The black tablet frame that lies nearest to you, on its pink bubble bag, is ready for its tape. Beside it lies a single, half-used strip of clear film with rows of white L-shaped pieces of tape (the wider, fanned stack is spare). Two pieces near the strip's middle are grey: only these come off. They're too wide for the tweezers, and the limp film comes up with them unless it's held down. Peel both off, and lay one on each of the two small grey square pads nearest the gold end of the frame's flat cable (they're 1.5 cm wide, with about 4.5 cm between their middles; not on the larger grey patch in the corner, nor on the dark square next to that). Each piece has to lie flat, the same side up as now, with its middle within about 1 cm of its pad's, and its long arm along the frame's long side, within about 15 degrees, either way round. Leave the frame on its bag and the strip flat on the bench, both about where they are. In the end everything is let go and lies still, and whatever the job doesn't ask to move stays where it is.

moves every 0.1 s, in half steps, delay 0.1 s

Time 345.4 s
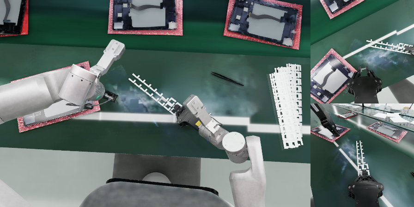C577 R515712291441558556569500572000e568674176 L455701298508598519592500460020e382618251

R503508496 L368502485492468502500
R503508496 L368504485492468502500
R503508496 L367508488492466502500
R503508496 L368510485492466502500
R503508496 L368514485491466500500
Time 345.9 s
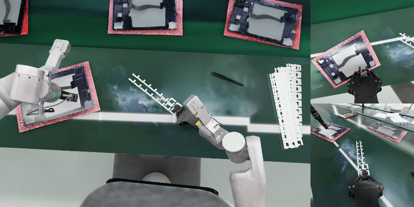C577 R515712291441558556569500572000e568674176 L423702294503599514599499487020e372616229

R503508496 L367516486491468500500
R503508496 L381518487492470502500
R503508496 L397520488492474502500
R503506496 L422518489493482499500
R503506496 L435516488494484501500
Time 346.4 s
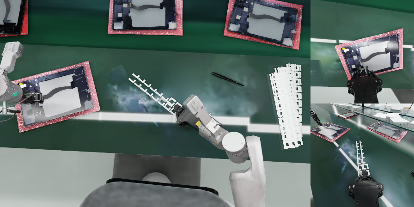C577 R515712291441558556569500572000e568674176 L395705292500600508599499512020e370615217

R503506496 L460514492496490500500
R503506496 L474510493497494499500
R503506496 L487506496
R503504496 L493504495
R503504496 L500504496
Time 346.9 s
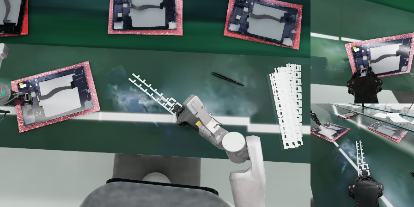C577 R515712291441558556569500572000e568674176 L387707291500600506598499518020e370615216

R503504496 L500504496
R503502496 L500504496
R503502496 L500504496
R503500496
R503500496
R503502496
R503502496
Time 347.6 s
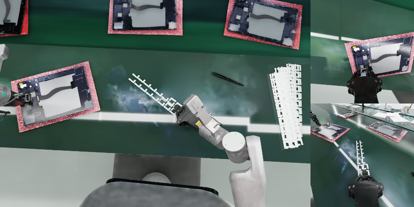C577 R515712291441558556569500572000e568674176 L387707291500600505598499518020e370615216

R503502496 L498502501
R503502496 L498506501
R503502496 L496508500500498500500
R503502496 L498510501
R503504496 L498506501
R503504496 L498506501498498501500
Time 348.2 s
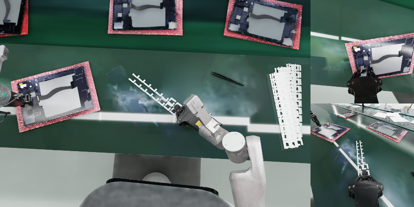C577 R515712291441558556569500572000e568674176 L386709291500600505598499519020e370615216

R503504496 L496508502
R503504496 L498508501
R503504496 L498508501500498500500
R503506496 L499506503
R503506496 L499508503
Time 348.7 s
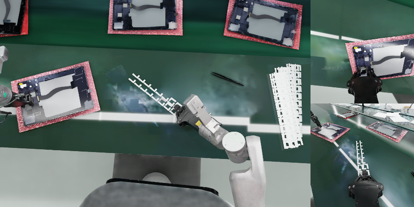C577 R515712291441558556569500572000e568674176 L385710291499600505598500521020e370615217

R503506496 L501508502
R503506496 L500506500
R503508496 L501506502
R503508496 L501506502
R503508496 L501508502
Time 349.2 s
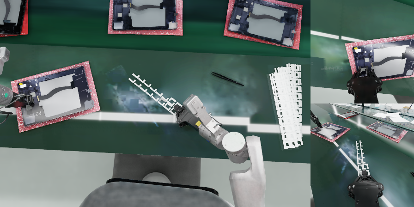C577 R515712291441558556569500572000e568674176 L385712291499600505598500521020e370615218

R504508498 L500508500
R504510498 L500500500
R503510496
R503508496
R504508498 L500498500
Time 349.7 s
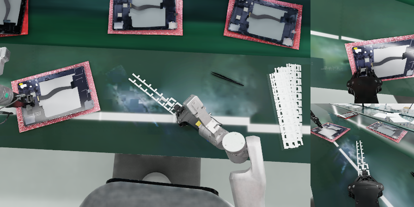C577 R515712291441558556569500572000e568674175 L385712291499600505598500521020e370615218

R504508498 L499496498
R503508496 L499496498
R503508496
R504506498
R504506498
R503506496 L501498502500500500514
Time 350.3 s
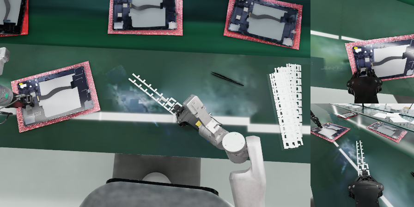C577 R515712291441558556569500572000e568674175 L385712290499600505598500521020e370615217

R503506496 L501496502500500500514
R504504498 L501496502500500500511
R504504498
R503502496 L500496500
R503502496 L500496500
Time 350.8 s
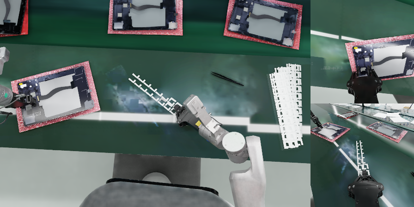C577 R515712291441558556569500572000e568674176 L385712290499600505598500521033e370615217

R504500498 L504486500502504499500
L508478503502506499500
L530470505504510500500
L552468505505514502500
L581470505507522501500
